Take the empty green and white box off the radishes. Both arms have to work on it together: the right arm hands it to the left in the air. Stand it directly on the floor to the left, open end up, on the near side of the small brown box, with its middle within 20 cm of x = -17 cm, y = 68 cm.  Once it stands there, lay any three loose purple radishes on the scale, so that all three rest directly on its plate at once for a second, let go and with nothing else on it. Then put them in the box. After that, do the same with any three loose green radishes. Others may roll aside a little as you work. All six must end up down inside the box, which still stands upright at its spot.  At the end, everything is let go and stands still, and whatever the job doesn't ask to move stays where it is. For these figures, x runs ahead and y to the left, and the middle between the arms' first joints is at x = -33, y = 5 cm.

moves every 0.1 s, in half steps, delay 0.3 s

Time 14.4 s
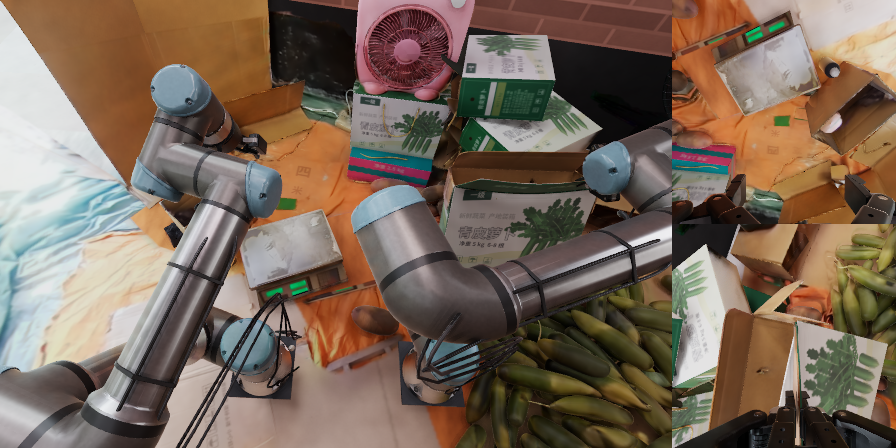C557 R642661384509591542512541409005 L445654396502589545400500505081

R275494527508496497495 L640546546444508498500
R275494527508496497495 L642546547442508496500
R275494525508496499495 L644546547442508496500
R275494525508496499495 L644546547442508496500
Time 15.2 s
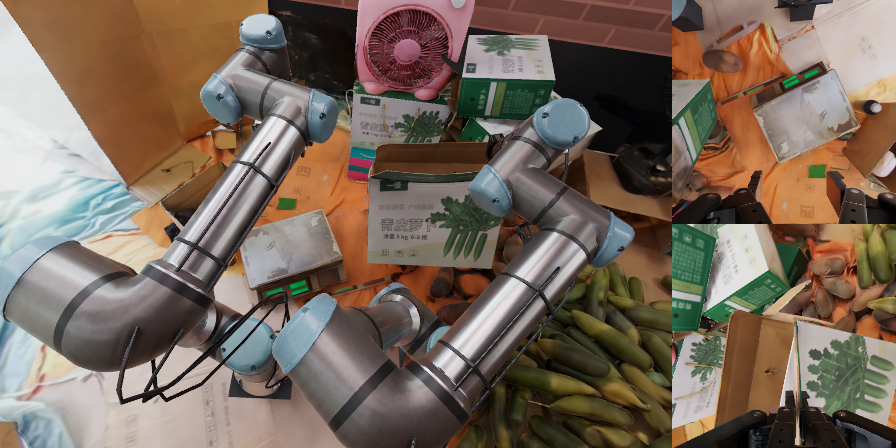C557 R588660392508588547515546412005 L474664407506600504401506510061

R410494509 L570524523472504498500
R446496504 L543514515482502499500
R472496502 L525508508490502499500
R486496501 L512504503
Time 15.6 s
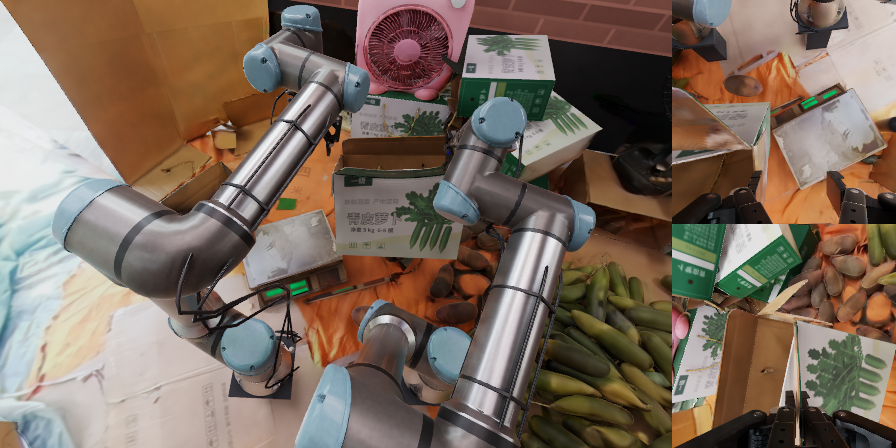C557 R567660394508587549515548413005 L489669412507598483401509512061

R494496500 L506502502
R498498500
hold
hold
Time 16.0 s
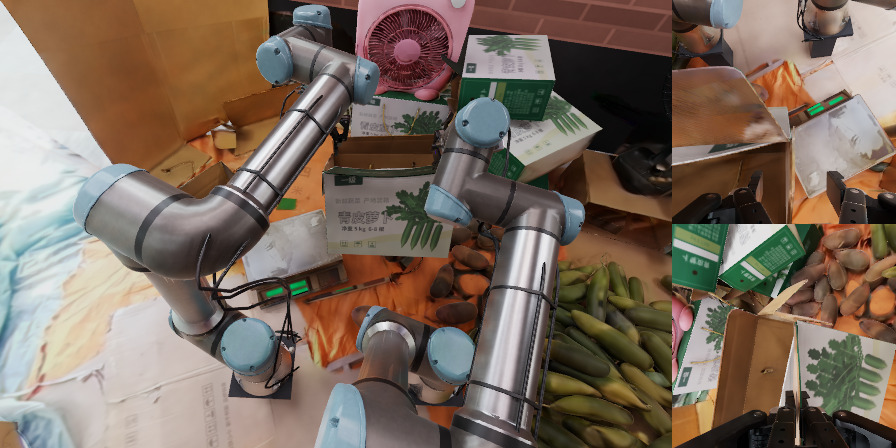C557 R562660395507586550516548414005 L493670413507597477401510512061

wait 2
L500516496502500502500
L500532494
L497556490504500502500
L497572486
L499580484504500502500
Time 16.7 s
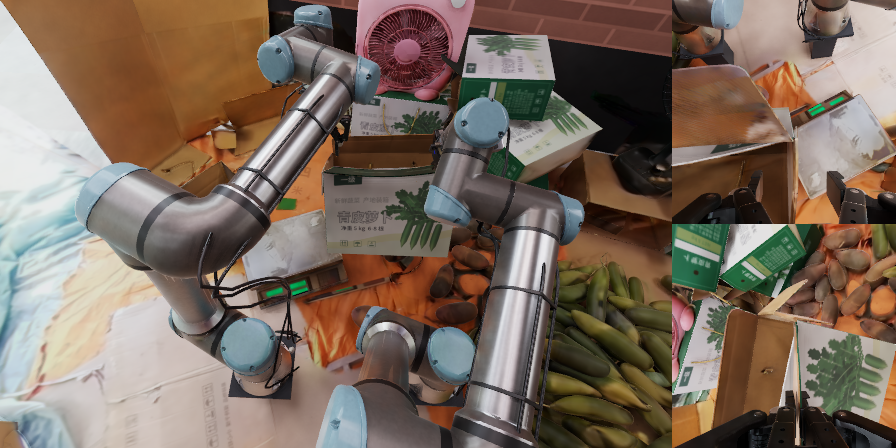C557 R561660395508586550516549414005 L494671413507597477401510512061

L501582482
L501574484
L501566486
L501546490502500500460
